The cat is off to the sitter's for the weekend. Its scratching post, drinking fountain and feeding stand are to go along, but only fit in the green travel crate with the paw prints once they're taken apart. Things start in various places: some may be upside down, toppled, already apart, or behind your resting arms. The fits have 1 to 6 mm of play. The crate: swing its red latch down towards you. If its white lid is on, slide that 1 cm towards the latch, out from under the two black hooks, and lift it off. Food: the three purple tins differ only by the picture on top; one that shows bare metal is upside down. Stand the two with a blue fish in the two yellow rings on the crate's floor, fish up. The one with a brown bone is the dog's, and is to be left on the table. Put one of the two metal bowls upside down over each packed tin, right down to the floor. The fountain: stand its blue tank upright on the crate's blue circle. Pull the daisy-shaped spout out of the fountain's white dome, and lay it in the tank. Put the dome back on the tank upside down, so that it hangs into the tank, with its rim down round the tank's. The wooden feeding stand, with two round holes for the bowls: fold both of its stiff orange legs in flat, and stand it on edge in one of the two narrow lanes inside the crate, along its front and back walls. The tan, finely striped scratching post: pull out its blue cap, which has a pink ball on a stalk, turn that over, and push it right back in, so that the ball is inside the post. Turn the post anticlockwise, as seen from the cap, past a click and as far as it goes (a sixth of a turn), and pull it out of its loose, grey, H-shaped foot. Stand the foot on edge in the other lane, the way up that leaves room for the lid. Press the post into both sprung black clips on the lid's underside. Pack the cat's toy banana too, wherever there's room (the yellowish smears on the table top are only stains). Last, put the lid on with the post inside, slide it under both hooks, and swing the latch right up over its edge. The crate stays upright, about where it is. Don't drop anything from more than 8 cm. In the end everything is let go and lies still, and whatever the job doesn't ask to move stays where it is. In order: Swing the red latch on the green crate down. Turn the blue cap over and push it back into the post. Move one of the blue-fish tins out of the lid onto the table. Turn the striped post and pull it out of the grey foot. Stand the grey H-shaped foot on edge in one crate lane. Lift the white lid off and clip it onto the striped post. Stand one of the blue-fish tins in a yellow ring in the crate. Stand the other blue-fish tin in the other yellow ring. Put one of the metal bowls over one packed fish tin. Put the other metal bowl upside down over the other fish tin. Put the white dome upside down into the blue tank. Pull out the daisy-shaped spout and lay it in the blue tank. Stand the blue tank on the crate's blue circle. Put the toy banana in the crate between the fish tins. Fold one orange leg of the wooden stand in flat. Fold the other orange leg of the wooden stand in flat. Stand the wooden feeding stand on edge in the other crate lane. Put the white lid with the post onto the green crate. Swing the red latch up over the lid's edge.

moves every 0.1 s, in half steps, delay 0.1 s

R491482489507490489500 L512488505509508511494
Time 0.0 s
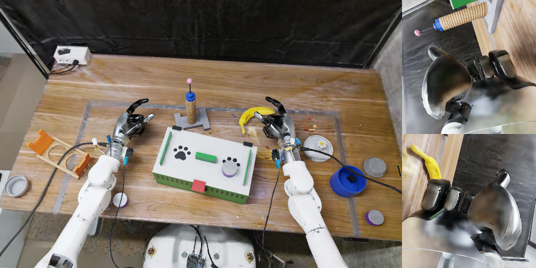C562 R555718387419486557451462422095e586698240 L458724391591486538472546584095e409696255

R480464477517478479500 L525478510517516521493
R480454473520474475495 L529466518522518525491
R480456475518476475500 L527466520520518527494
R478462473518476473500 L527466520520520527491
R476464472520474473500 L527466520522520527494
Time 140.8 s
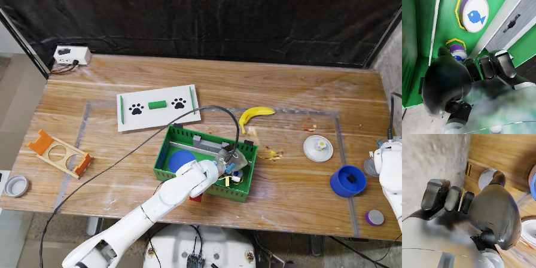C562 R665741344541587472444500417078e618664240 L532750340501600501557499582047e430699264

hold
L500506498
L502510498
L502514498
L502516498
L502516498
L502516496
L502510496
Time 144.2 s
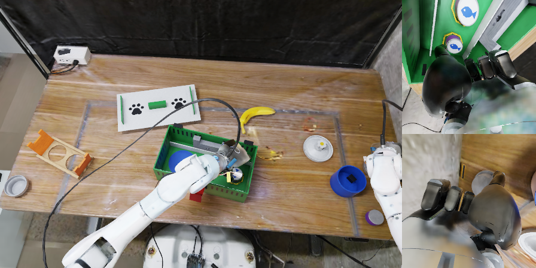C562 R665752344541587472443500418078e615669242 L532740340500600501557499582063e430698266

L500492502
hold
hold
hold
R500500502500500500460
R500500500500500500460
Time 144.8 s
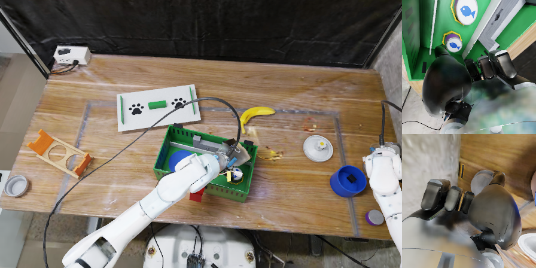C562 R665752344541587472443500418061e614669243 L532739340500600501557499582063e430698266

R500500500500500500460
R500500500500500500460
R500498500500500500460
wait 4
R500460500 L464472498500488500500
R500422500 L430442497500476500500
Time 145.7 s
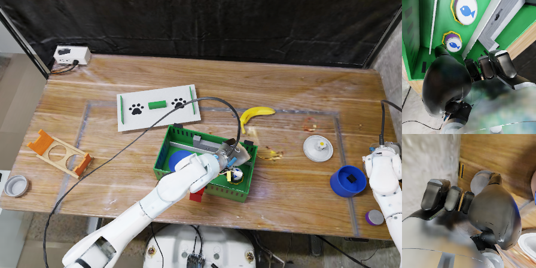C562 R664751343540587471443499418061e615667242 L530737339500600500555499584063e429698265

R492396505502496498490 L410428498502472500505
R480396503502490498490 L409428494500472498505
R450408501500478498490 L407434492500472498505
R432414501500472498490 L405438495502472500500
R430432499500472498490 L413458494500476500500e451490485
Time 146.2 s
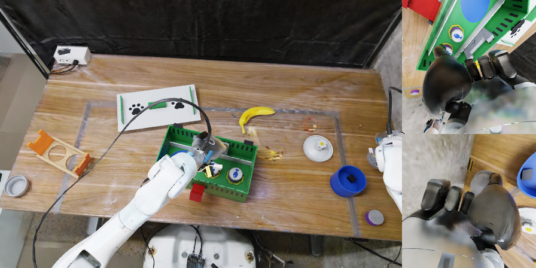C562 R654727345544587477454500411061e621657236 L508719339501600501532499595069e421699259

R440448496498476498490e508480467 L425474495500480500500e449488489
R445456494498478498490e502496472 L425484495500482502500
R438468496500480502490 L425490495500482502505
R434480497500480500490 L421496495500480502505
R432482497500478498490 L421500495500480500500e446484474
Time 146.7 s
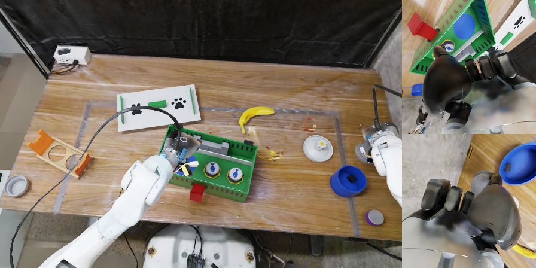C562 R639717345548587486472500404061e623652229 L490714338501600501516499599072e411697254

R458488499500486500490e495528488 L452504495500488500500e455482489
R458494499498486500490e491548489 L448504496500488502500
R440500500500486504490 L437504494500486502500
R422496503502480502490 L421506493500482502500
R452496501500488500490e490534497 L447506494498488502500e461480485
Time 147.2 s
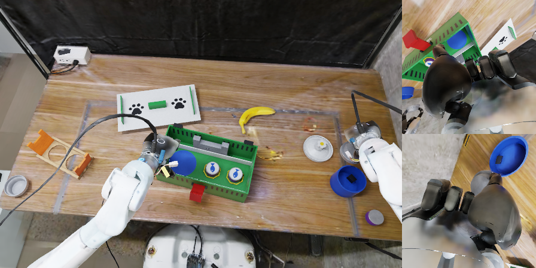C562 R625715345550587493487500401061e622656227 L475714337501600502502498600073e401693249

R452500501500486500490e488542499 L449506493498488500505e457474487
R436498504502484504490 L438502496500486502505
R422494505502480502490 L423502495500482502500
R450498503500488500490 L448504496500488502500
R448500502500486500490e490526505 L446506496500488502500e461470483
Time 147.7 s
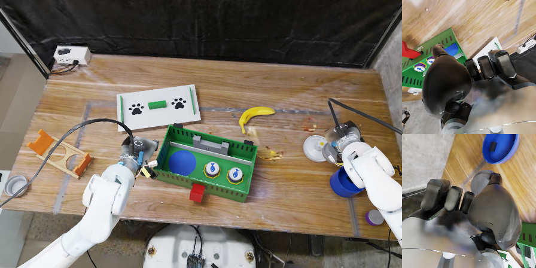C562 R611715345550587499500499400061e620661227 L461714337501600501491499600077e392688243

R438498502500482500490e488530505 L435504494500486500500e454460479
R420498504500480502490 L420502496500482502500
R450496505502488502490 L446504496500488502500
R448496504502486500490 L447506494498488502505
R438498502500482500490 L435504492498484502505e465460480
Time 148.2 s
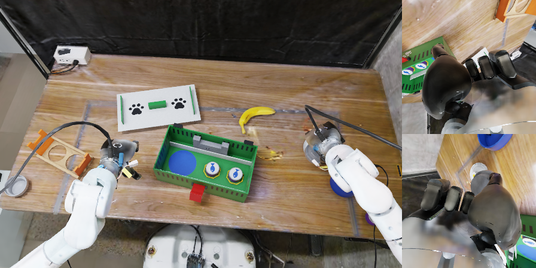C562 R598715345550586506513499401061e619664229 L448714336501600501479499598079e385682238

R422500501500478500490 L421502495500482502500e458450477
R448498504500488502490 L446502498500488504500
R446496506500486502490 L445504494500488502500
R436496504500482500490 L435504492498486500500
R422496503502480500490 L421504493498482502500e476464470
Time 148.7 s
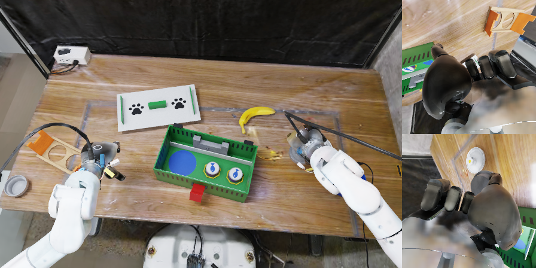C562 R582715345548587512528498404061e618666232 L433714335501600501467500594081e379675233

R448496504502486500490 L444504498500486502500e477464486
R448496504500486502490 L444502496500488504500
R438496504500484500490 L435504492498486502500
R422498503500480500490 L421504495498482502500
R444496506502486502490 L446504496500486500500
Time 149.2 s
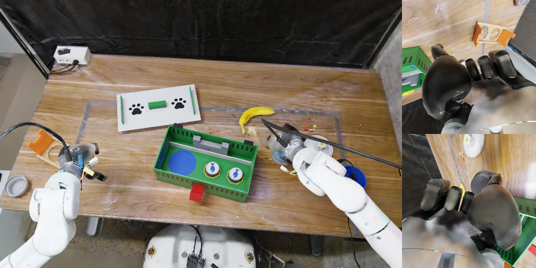C562 R567715345546587519541498409061e615669237 L417714334500600501455500589081e376670227

R446494506502486502490 L448504496500486500506
R436496504500482500490 L435504494498484500506e491482479
R422498503500478500490 L423504493498482502500e490478477
R446494506502486502490 L444502496500488504500
R448496506502488502490 L446504496500488502500
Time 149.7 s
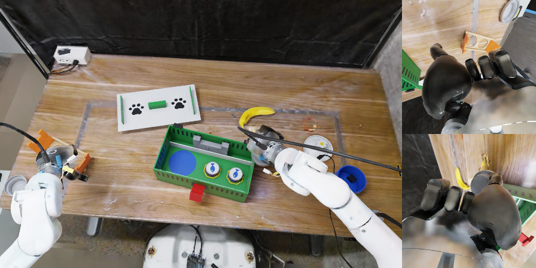C562 R552715346543587525553498415061e612673243 L404714334500600501445500583086e375668221

R436500504500482500490 L433504495500484500500
R420504504500478500490 L421502495500480500500
R450498505500488500490 L450502495498488500500e495488490
R452506505500488502490 L450504495498488500505e493486492
R442516506500482500490 L434502497500486502505
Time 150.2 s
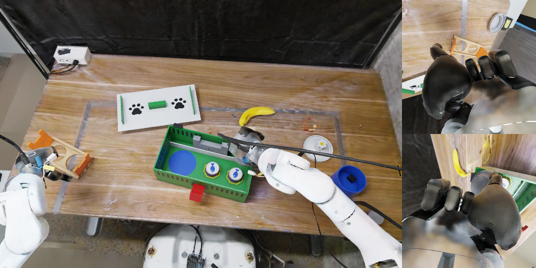C562 R539716346539587531564498423061e607676249 L390714333501600500435500576088e375668218

R428522501500478500490 L420502496500482502500
R452512501500486502490 L448502496500488502500
R454516503500488502490 L450506495498488500500
R446528506500484500490 L437510494498484500500
R430538501500480500490 L423510495500480500500
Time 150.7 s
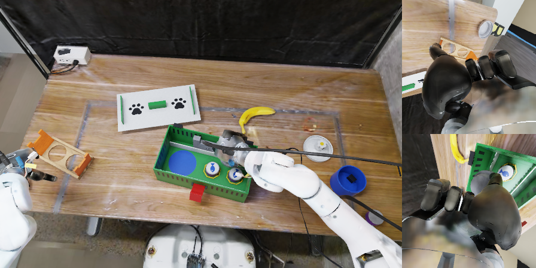C562 R525722346534587536574498433061e602679254 L375715332500600500426500567089e375667216

R454524501500486500490 L450504497500488500500
R464528500498490502490 L450510497500488500500e496494502
R466540504500490502490 L438518498500484502500e496496504
R462552501500488500490 L425524495498480502500
R474558498498492500490 L430532497498480502500
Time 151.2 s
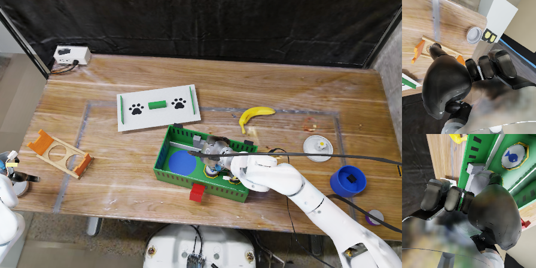C562 R515731347530587540581499442061e598682257 L360718331501600500417500556089e375668216

R490564497 L434536499500482502500
R500568498 L436540496500482500500
R500546494 L460526497500488500500
R498520494 L460528497498488500500
R496502498 L450534497498486500500
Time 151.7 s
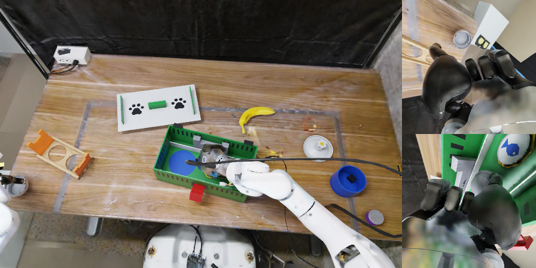C562 R514742347529587539582498443061e595685255 L347725331500600501411500545089e377670219

L442538496500484500500
L460530497500488500500
L478532498500492500500
L486534501
L490536499498498498500
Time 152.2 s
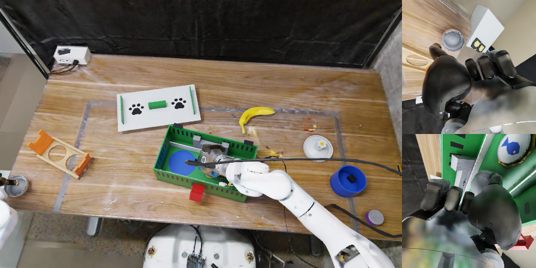C562 R514742347529587539582498443061e595685255 L337732330500600501407499536089e378673221

L494530498
L494522498500498500500
L496520498
L496520498
L496518500498498500500
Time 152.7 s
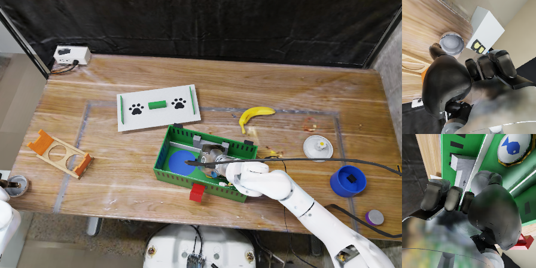C562 R514742347529587540582498443061e595685255 L336737330500600501406500535089e380676222

L496518500
L496514500
L498508498
L500506498
L500504500
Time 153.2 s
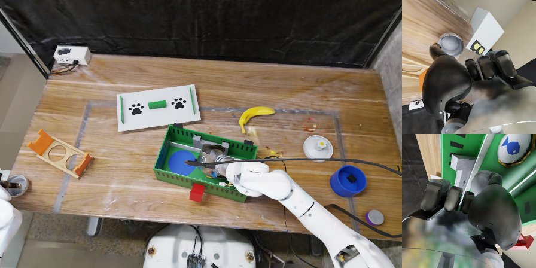C562 R514742347529587540582498443061e595685255 L335740330500600500406500534090e380677223

hold
hold
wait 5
R498506498
R498510498502500498490
R498512496
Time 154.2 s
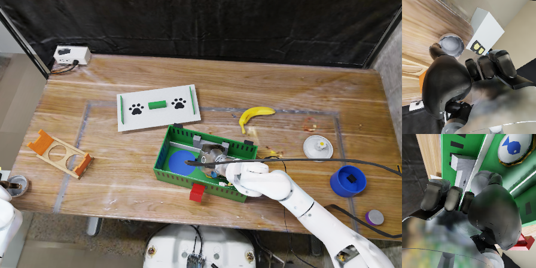C562 R514743347530587540582499443061e595685255 L335740330500600500406500534090e380677223

R498514494
R498514494502498500490
R500512496
R500514494
R502514498
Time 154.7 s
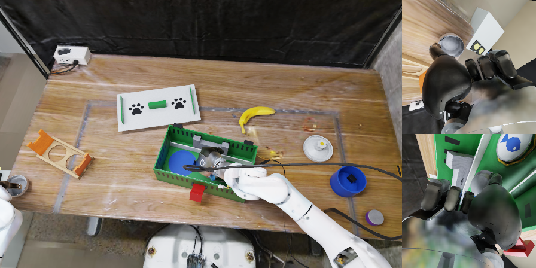C562 R513746346529586542583499444061e595686254 L335740330500600500406500534090e380677223

R504514498
R502514498
R502516498
R502514498
R500514498
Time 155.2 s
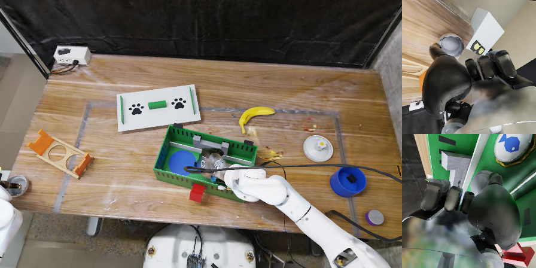C562 R514749346530586541582499443061e594687253 L335740330500600500406500534090e380677223

R500514500
R500512498
R500506498
hold
hold
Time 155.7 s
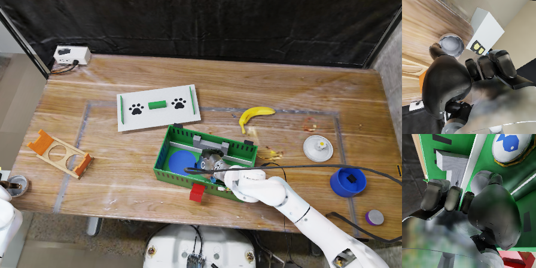C562 R514750346530586541582499443061e594687253 L335740330500600500406500534090e380677223

hold
R500502498500500500518
R500502498500500500518
R500502498500500500516
hold
hold
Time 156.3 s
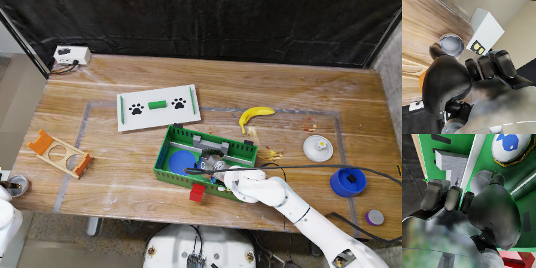C562 R514751346530586541582499443072e594687253 L335740330500600500406500534090e380677223

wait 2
R500476500 L504518500
R500456500 L508532501
R500448506 L512540499
R505464510 L508524499
R504472506 L504518500
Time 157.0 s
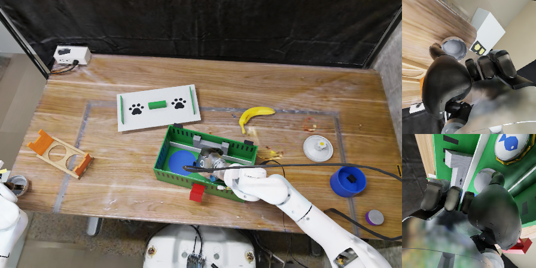C562 R513744346529586541583499443072e595686254 L337746330501600500406501534090e382679224

R504474502 L500516502
R502472504 L500518500
R502476506 L500516500
R504480506 L500514500
R504480506 L502512498
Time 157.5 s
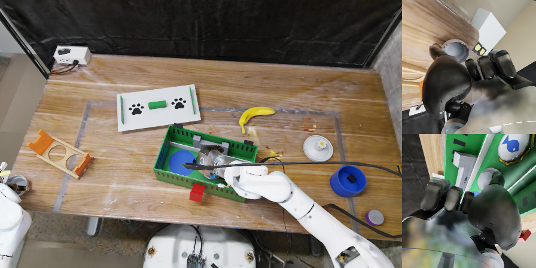C562 R513739345529586541583499444072e596685255 L336749331500600500406500534090e383681224

R504480504 L500512498
R502480504 L500512500
R502486504 L500510498
R504492504 L502504500
R504494504
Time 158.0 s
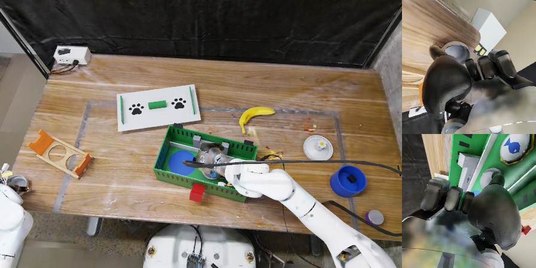C562 R513736346529586541582499443072e596684256 L336751331500600500406500534090e384682224

R504496502
R502496502
R502496502 L500502498500500500460
L500502498500500500460
L500500498500500500460
L500500498500500500460
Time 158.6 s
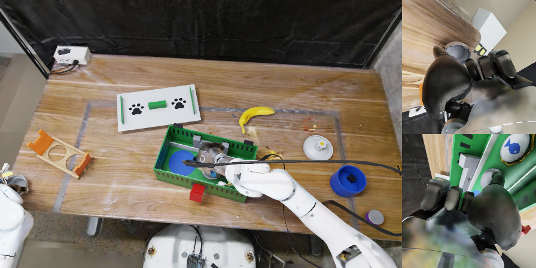C562 R513736346529586541582499443072e597684255 L337751331500600500406500534073e383681224

L500500498500500500460
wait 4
R501460484503500512500 L500462500
R504422468506498522500 L500424500
R509402461508498526500 L507406508500502496490
R511408459506500524500 L517412511499504492490
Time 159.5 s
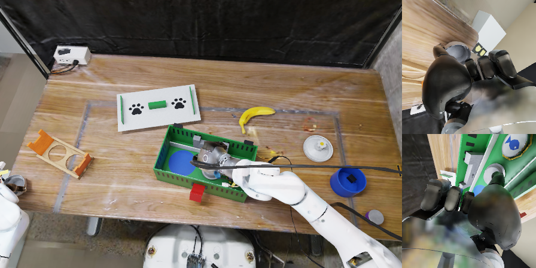C562 R513722341518588544583511445072e602681250 L338742330503600499406503534073e381678223

R509420461506500522505 L535440510499506484490
R510432467505500520505 L543460511499508480490
R510444469505500516500 L543470511498508478490
R508444469505500516500 L543470511498508478490
R504440468503498518500 L545468513498508478490
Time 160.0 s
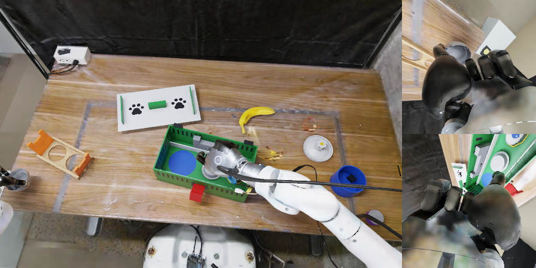C562 R514703333502587549579529446076e612674239 L349734330522597495411522539073e377672224

R506442472503500516500 L545468515498508478490
R506442474505500516500 L545466515498508478490
R504438472505500518500 L547468515498508476490e487476515
R504444474503500516500 L543470515498508478490e485472513
R495444484503500518500 L543468513498510478490
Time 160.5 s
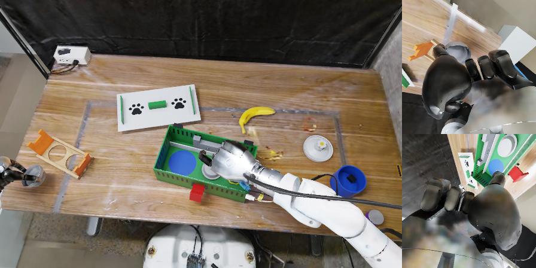C562 R514687327488584553574543449076e616670230 L363728333542590490421542545073e376669227

R484440495504500522500 L555468510496510474490
R484452501503500518500 L539474513499506480490
R475458514505500518505 L537472515501506480490e487470517
R462454525505498520505 L551474513498508474490e483462517
R464460525505498518500e486516533 L535478508497508482490
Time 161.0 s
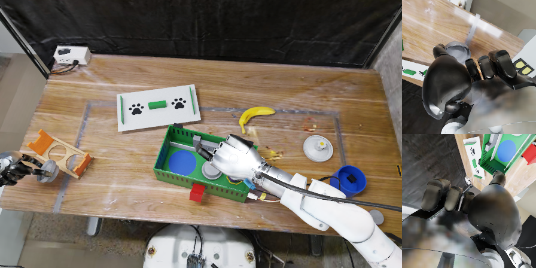C562 R509675328474579555567556451080e615672230 L377722334561578483437560549073e374666231

R462460533505498518500 L533480508497506482490
R455464539505500518500 L549478509496506478490
R451462543505500518500 L549476513496506478490e491472521
R451486543503498514500 L555472514496506474490e490468523
R453512551503498512500 L553474510496506474490
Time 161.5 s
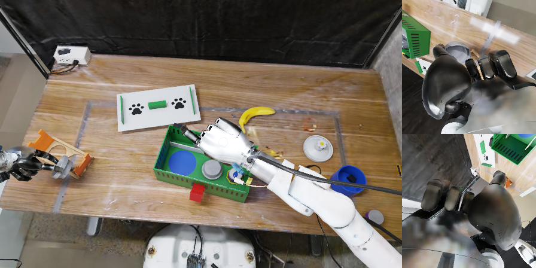C562 R499668337464573558559566454080e609678239 L389717336574563477453573549073e372661235

R463520541501498508500 L545482507497504480490
R479512517 L547478511496504478490e497486520
R492500505 L561474512496504472490e498486524
L543482511497504480490
L547480511496504478490
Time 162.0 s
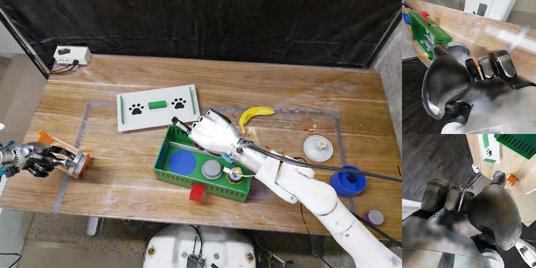C562 R495670342461572558557568454080e605681244 L403713337585544472472583548073e372659240

L559474512496504472490
L553478510498502476490e501498518
L553478510496502476490e501494518
L555480508494504476490
L551482509496504478490
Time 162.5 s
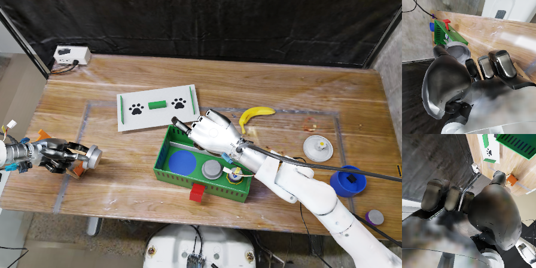C562 R494670342461572558557568454080e605681244 L417707339592523468493589545073e374661245

L555478510496502476490
L563474510496502470490e509510521
L555478508496502474490e505502520
L549486509495502480490
L559478510494500476490
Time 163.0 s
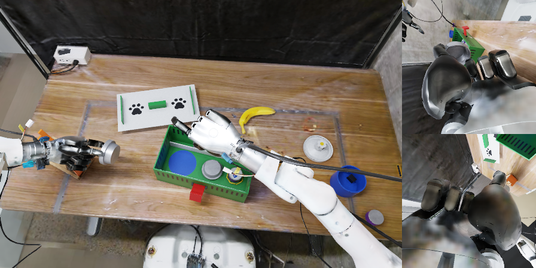C562 R494670342461572558557568454080e605681244 L430702341594502466513590542073e376665249

L557476510496500476490
L559478508494498476490
L565474510494498472490e513518511
L561476508494498474490e511514509
L559484508492498478490
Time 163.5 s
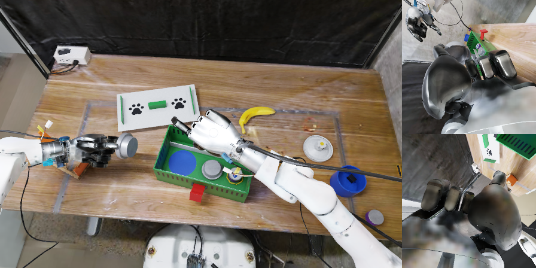C562 R494670342461572558557568454080e605681244 L446696342592478468533586538073e380671251

L565478508492496476490
L565476506494496476490
L563474506492496474490
L565474508492496472490
L561476506492496476490
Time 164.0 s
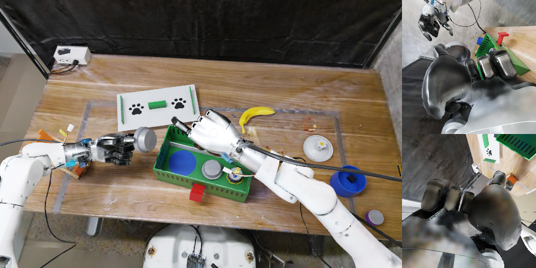C562 R494670342461572558557568454080e605681244 L460692344587459474548581534073e386679252

L563476506492496476490
L563474506492496474490
L558476504494496476490
L534486502497498486490
L528488500497498488490
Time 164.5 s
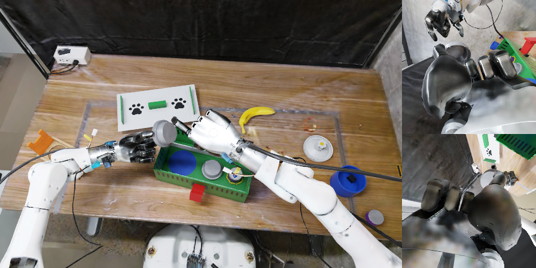C562 R494670342461572558557568454080e605681244 L475686346578440480563571531073e396689251

L528488502495498488490
L530488502495500488490
L524490502497500490490
L522492500499500492490
L518492501500498494490
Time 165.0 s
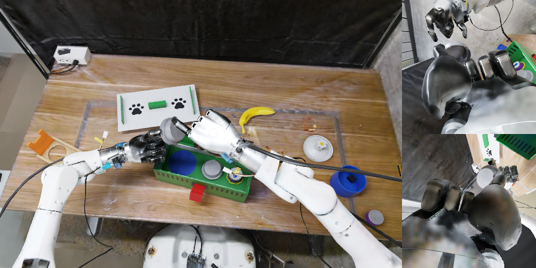C562 R494670342461572558557568454080e605681244 L480684346573434483568567530073e400692251

L516492503498498494490
L516492501498500494490
L514492501498500494490
L512494501
L506498500
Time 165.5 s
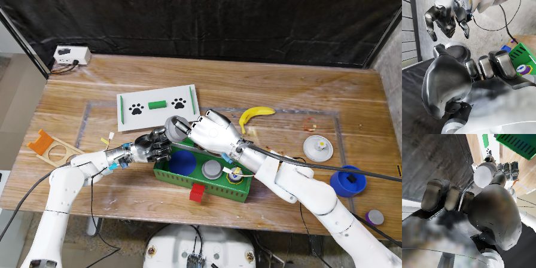C562 R494670342461572558557568454080e605682245 L484683347570430485570564530073e403694250

hold
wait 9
R495512512
R489524521
R488528523
R489518515
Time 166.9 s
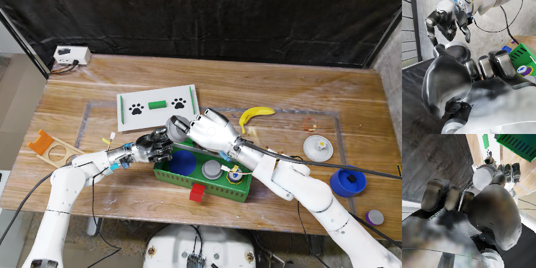C562 R493674345461572558557568454080e603683246 L484683347570430485571564530073e403694250

R491512513
R493510511
R493512511498500502500
R493512509
R495512508
